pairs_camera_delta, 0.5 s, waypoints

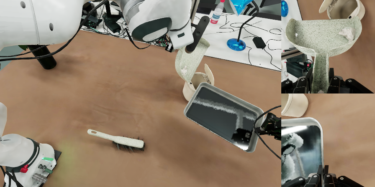R 428 135 546, -30 33 90, 76 64 2, 6. L 158 -220 665, 26 8 96, -45 89 5, 29. Camera 798, 0 -56 -83

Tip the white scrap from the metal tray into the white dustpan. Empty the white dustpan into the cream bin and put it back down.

R: rotation rx=-0.1 ry=+0.0 rz=+0.0 grip=-6 | L: position x=+55 y=-8 z=-20 rotation rx=+3.1 ry=-11.1 rz=+3.1 grip=-28
